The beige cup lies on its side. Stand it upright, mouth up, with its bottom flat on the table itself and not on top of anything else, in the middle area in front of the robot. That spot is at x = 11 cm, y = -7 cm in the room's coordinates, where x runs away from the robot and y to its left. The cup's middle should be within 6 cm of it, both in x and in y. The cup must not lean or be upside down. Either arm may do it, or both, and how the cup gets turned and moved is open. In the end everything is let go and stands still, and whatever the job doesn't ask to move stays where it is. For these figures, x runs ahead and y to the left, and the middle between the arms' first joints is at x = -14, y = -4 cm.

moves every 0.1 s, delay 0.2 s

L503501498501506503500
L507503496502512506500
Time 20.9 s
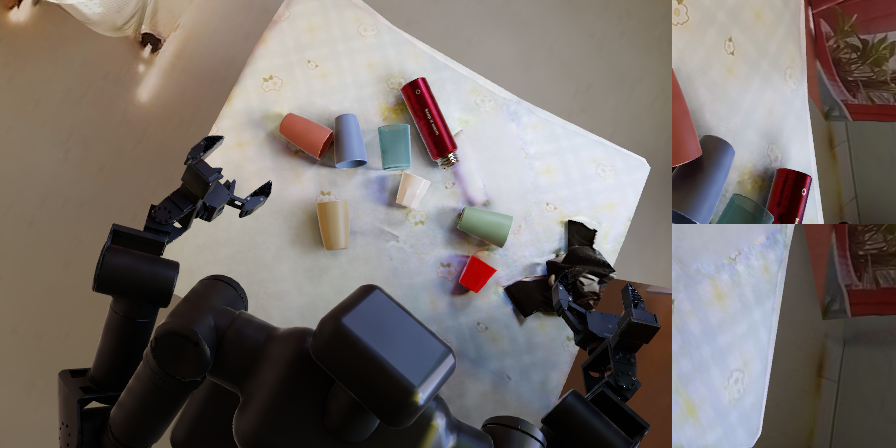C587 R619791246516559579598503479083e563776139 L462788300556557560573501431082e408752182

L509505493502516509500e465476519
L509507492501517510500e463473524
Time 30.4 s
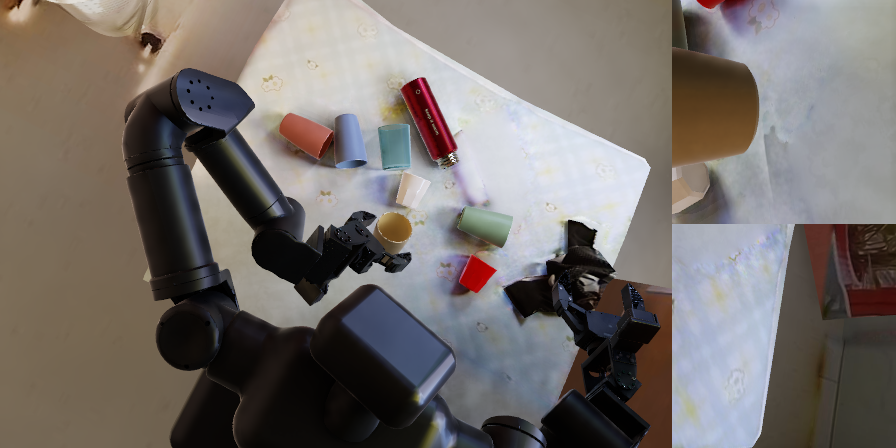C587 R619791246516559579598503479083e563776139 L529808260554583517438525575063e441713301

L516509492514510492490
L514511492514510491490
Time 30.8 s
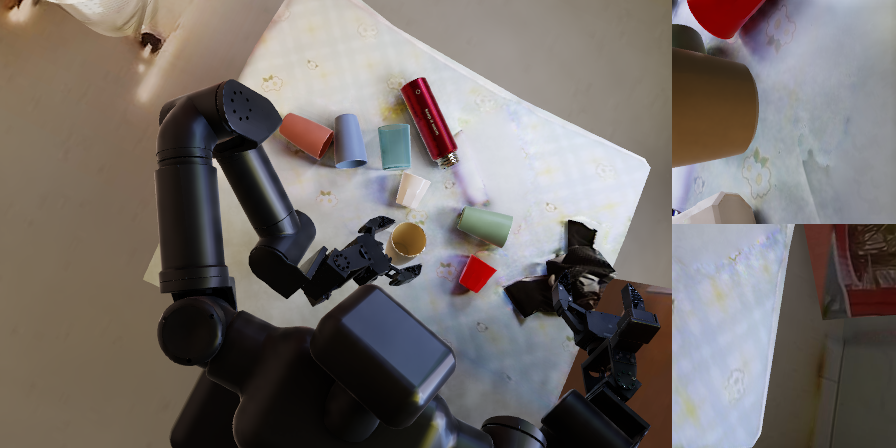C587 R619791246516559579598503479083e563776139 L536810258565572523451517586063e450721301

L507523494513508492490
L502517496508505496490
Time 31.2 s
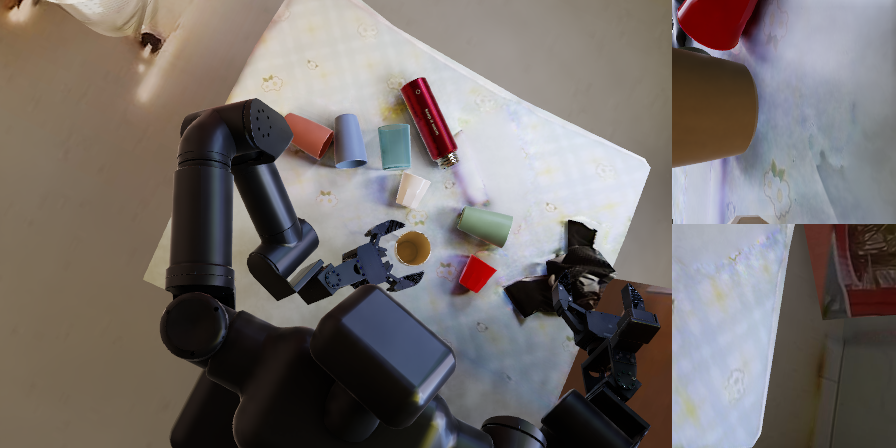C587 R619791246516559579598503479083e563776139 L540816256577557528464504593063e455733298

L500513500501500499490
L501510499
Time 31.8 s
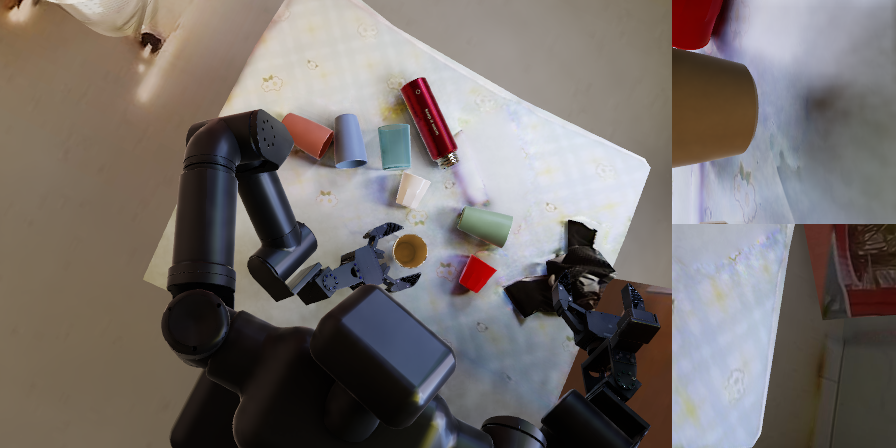C587 R619791246516559579598503479083e563776139 L540823255578555528466501594063e456739296

L501506500
L500506500
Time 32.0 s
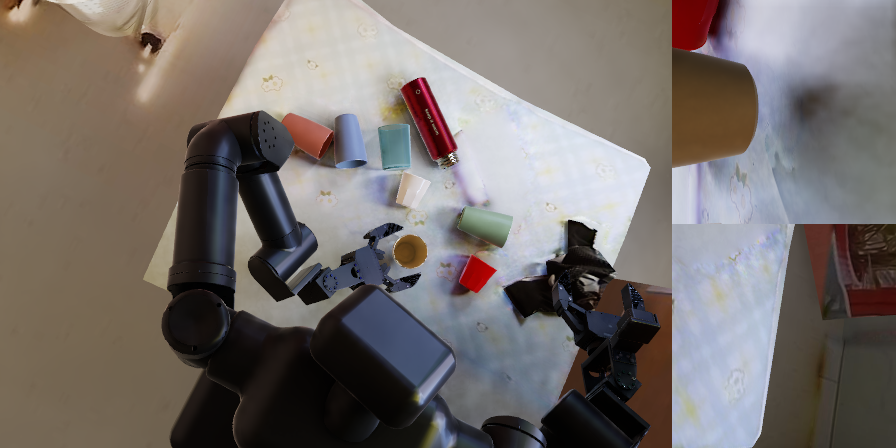C587 R619791246516559579598503479083e563776139 L540824255579555528466500594063e456740295

L500503499
hold
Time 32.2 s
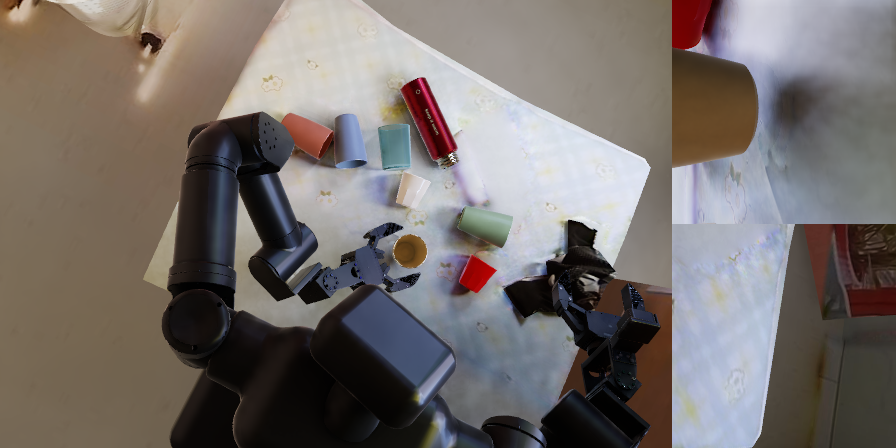C587 R619791246516559579598503479083e563776139 L540826255579555528467500594063e456740295

hold
hold
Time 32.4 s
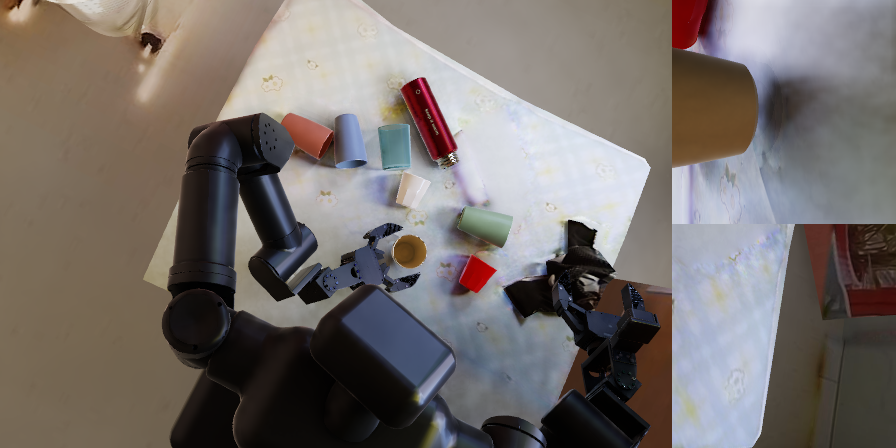C587 R619791246516559579598503479083e563776139 L540826255579555528467500594063e456741295

L501502500
L501504500
L501505500
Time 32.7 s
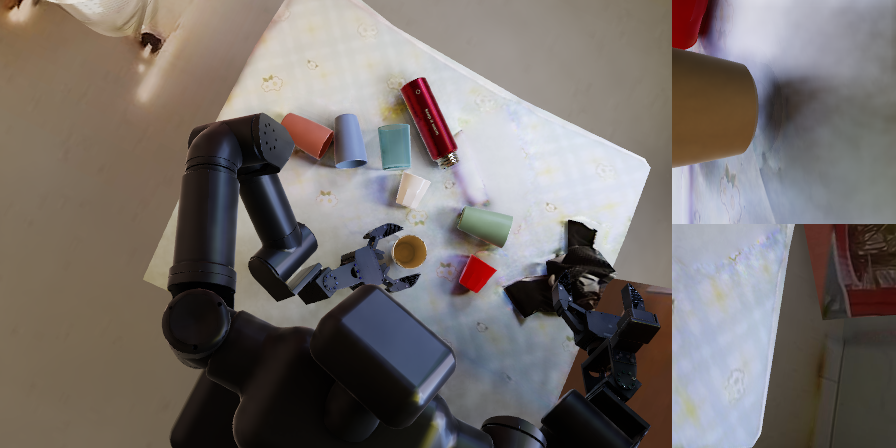C587 R619791246516559579598503479083e563776139 L540826255579555528467500594063e456741295

L500505500
L500506500
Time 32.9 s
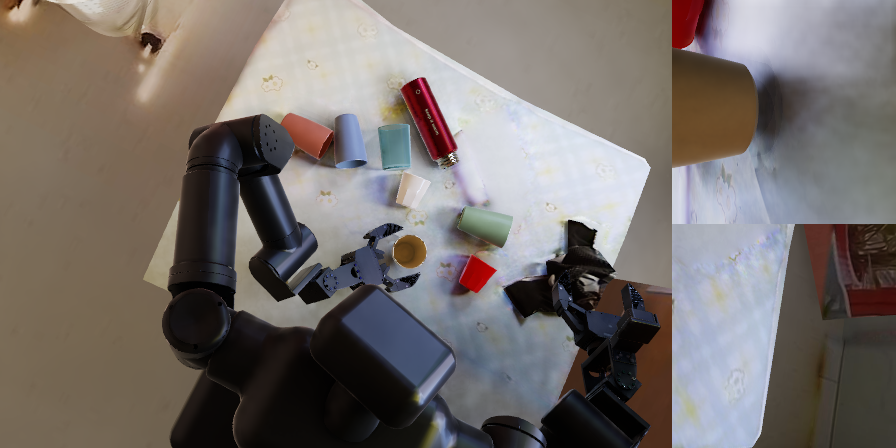C587 R619791246516559579598503479083e563776139 L540827255579555528467500594063e456742294

L500506500
L501505500
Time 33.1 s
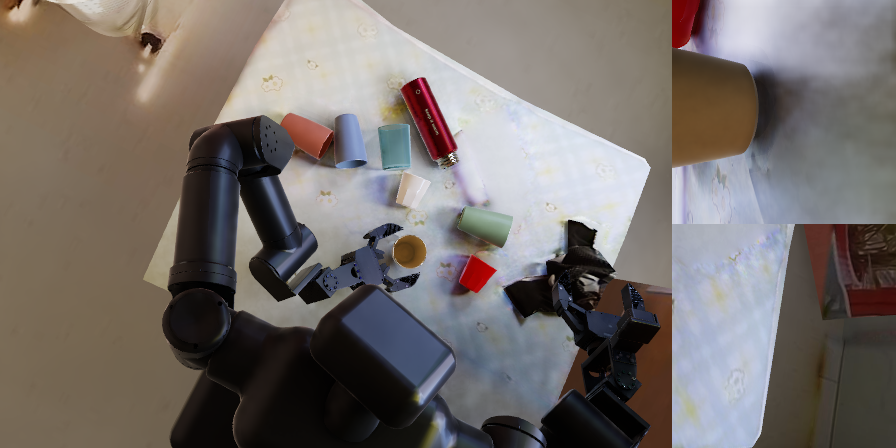C587 R619791246516559579598503479083e563776139 L540828255579555528467500594063e456742294

L500506500
L500500500
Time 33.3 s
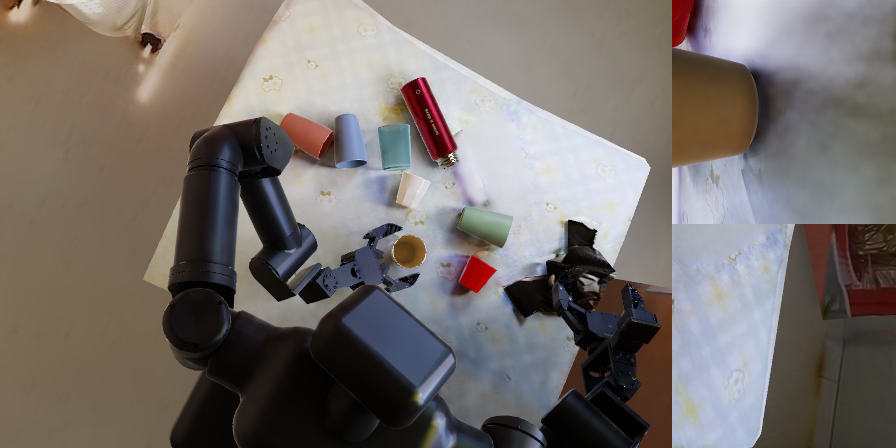C587 R619791246516559579598503479083e563776139 L540829255579555528466500594063e456743294

L500500500500500500490
hold
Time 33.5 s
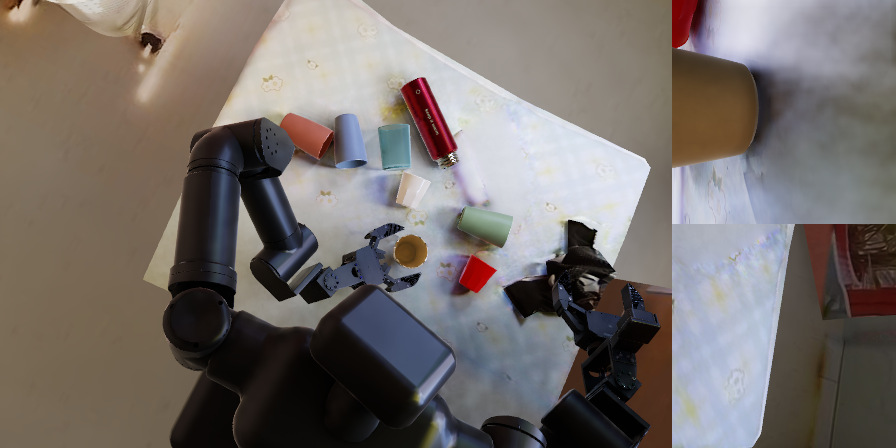C587 R619791246516559579598503479083e563776139 L541829255579554528466501594063e456744294

hold
L499501500500500500520
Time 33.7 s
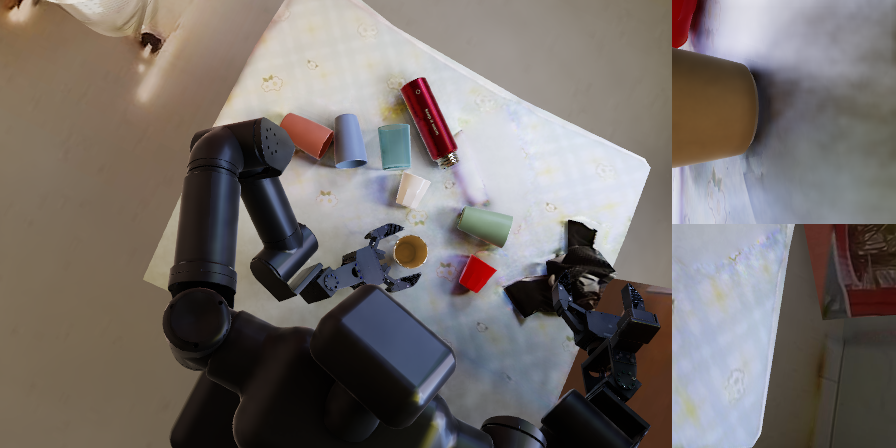C587 R619791246516559579598503479083e563776139 L541829255579554528467500594063e456743294

L499501500500500500520
L497497499500500500518
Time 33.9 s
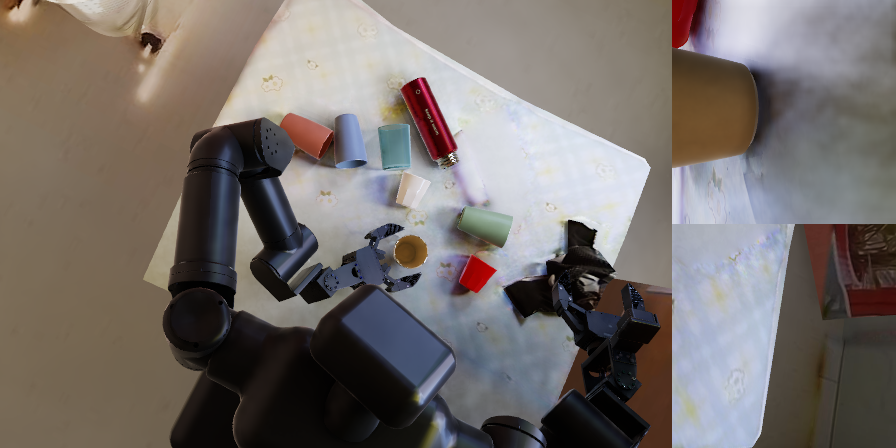C587 R619791246516559579598503479083e563776139 L541829255579554528467501594063e456744293

L495494499500500500510
L489485497
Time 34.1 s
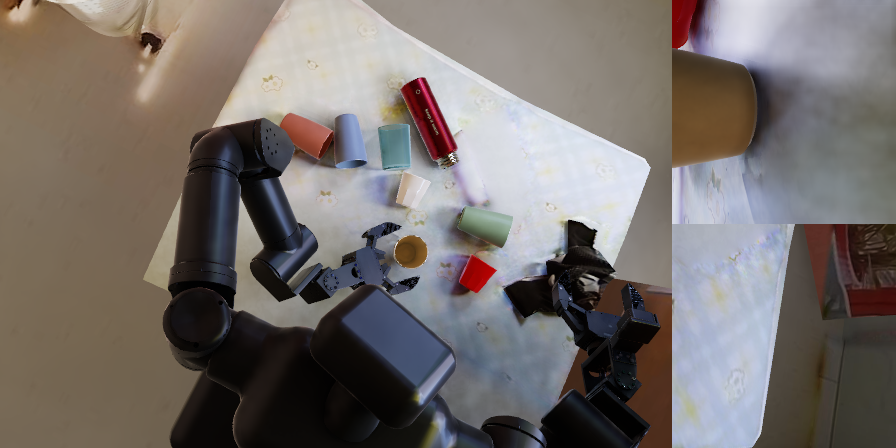C587 R619791246516559579598503479083e563776139 L541829255580554528467501594075e456744293

L484477496
L480468494
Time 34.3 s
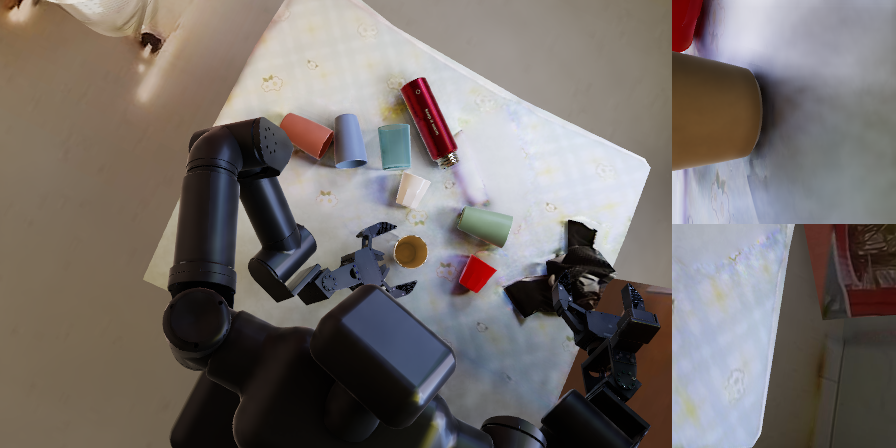C587 R619791246516559579598503479083e563776139 L540827255580554528467501594082e455743294

L477464494
L480465495
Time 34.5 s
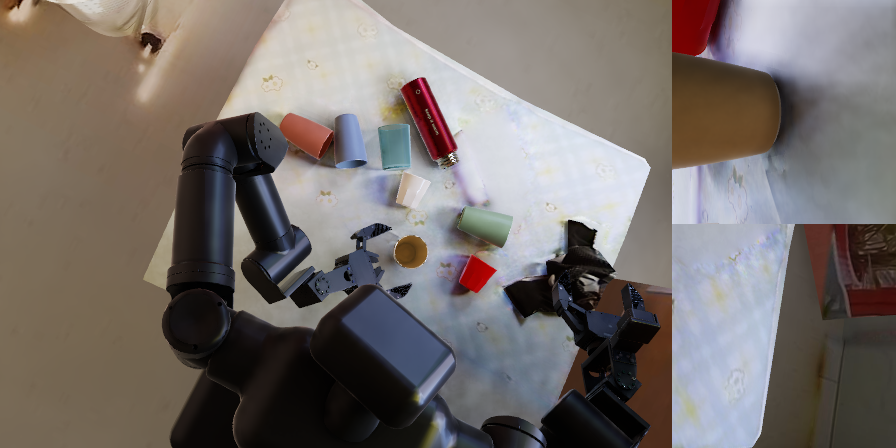C587 R619791246516559579598503479083e563776139 L538824254580554528467501594083e454741295

L483469496
L491482498
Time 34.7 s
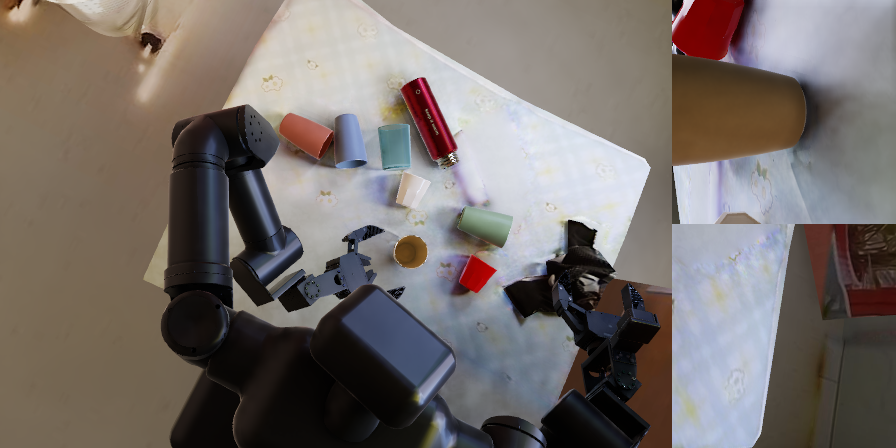C587 R619791246516559579598503479083e563776139 L532815252580554528467501594083e450736297

L496494500
hold
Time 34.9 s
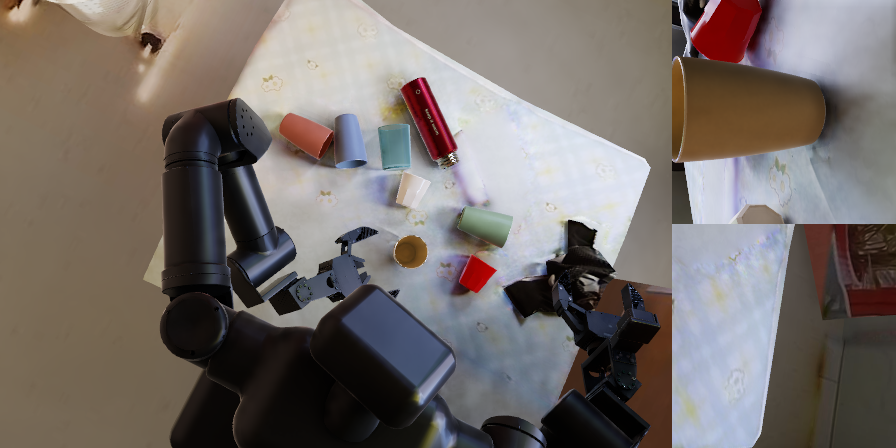C587 R619791246516559579598503479083e563776139 L529810251580554527467501594083e448733298

hold
hold
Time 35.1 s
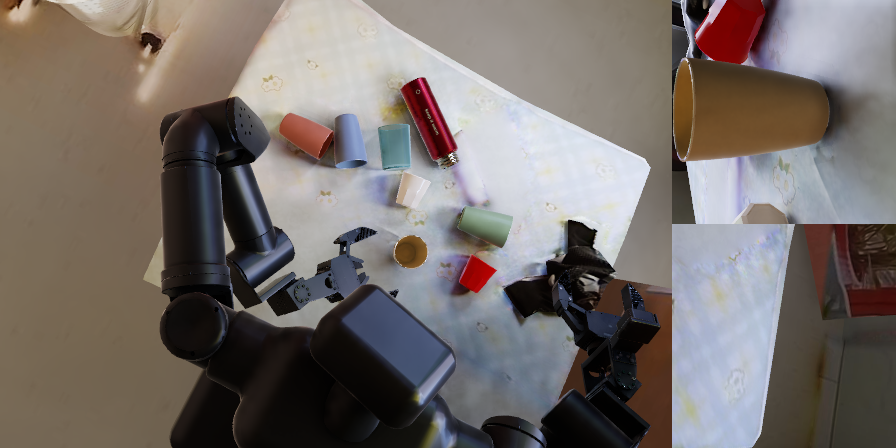C587 R619791246516559579598503479083e563776139 L529809251580554527467501594083e447732298

hold
hold
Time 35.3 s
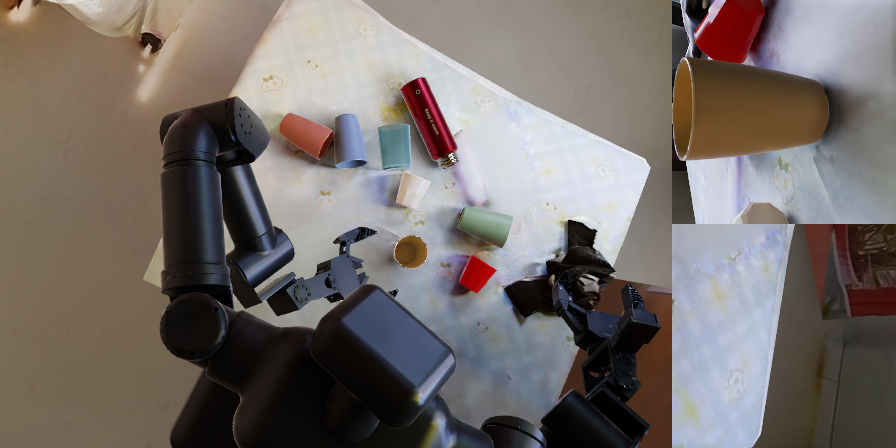C587 R619791246516559579598503479083e563776139 L529809251580554528467501594083e447732298

hold
hold
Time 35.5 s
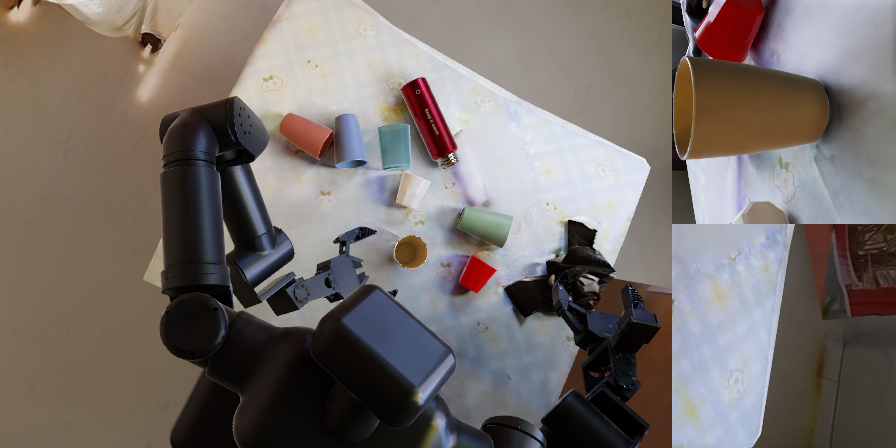C587 R619791246516559579598503479083e563776139 L529809251579554528467501594083e447732298

hold
hold
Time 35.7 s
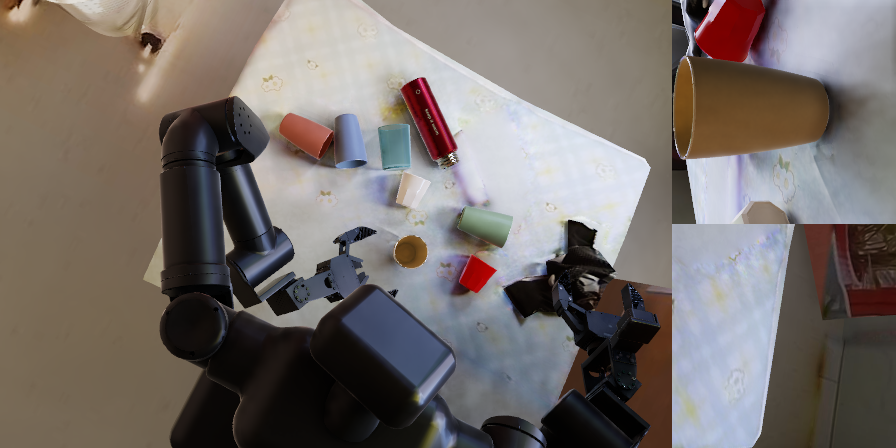C587 R619791246516559579598503479083e563776139 L529809251579554528467501594083e447732298

hold
hold
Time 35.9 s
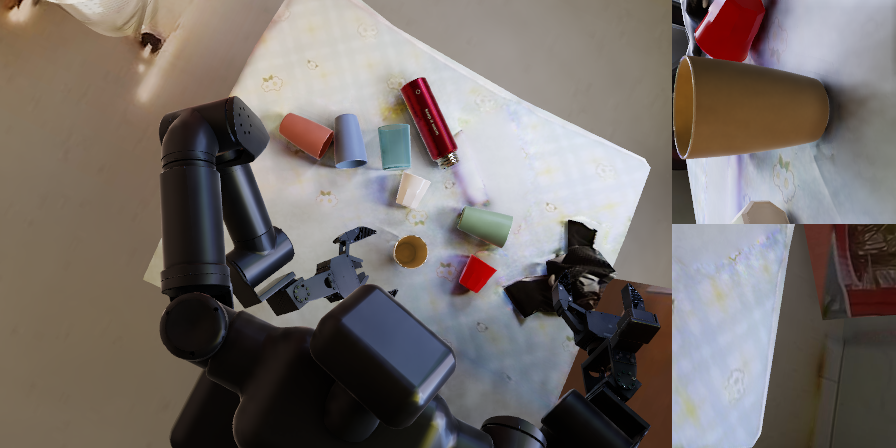C587 R619791246516559579598503479083e563776139 L529809251579554528467501594083e447732298

hold
hold
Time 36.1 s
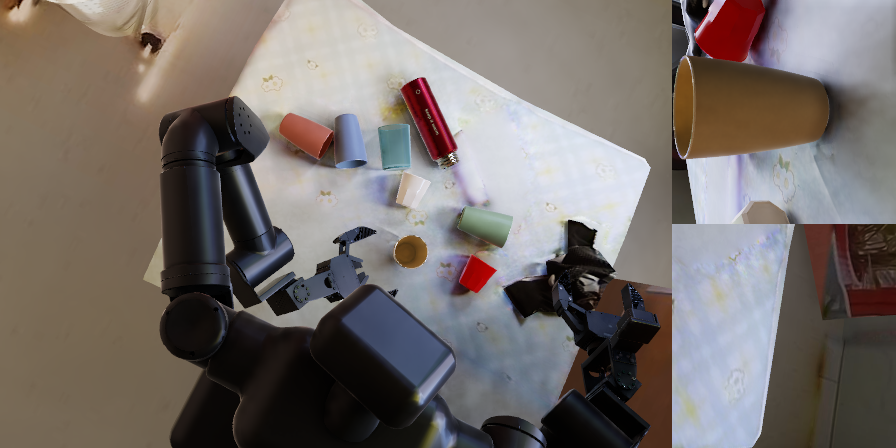C587 R619791246516559579598503479083e563776139 L529809251579554528467501594083e447732298

hold
hold
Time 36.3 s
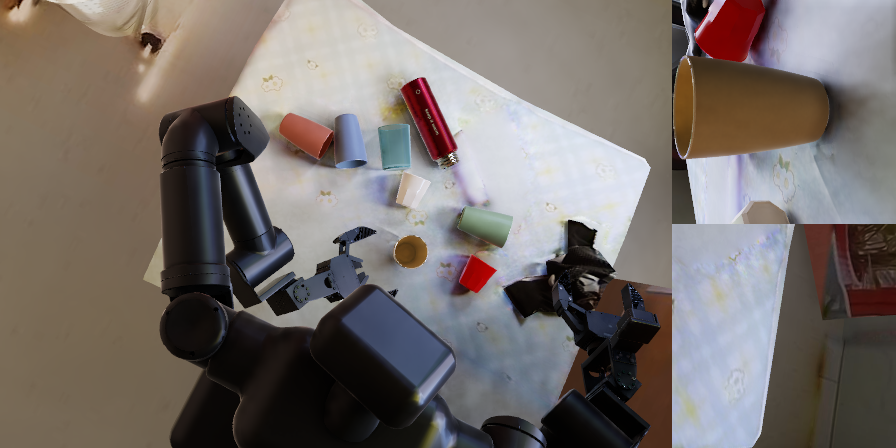C587 R619791246516559579598503479083e563776139 L529809251579554528467501594083e447732298

done
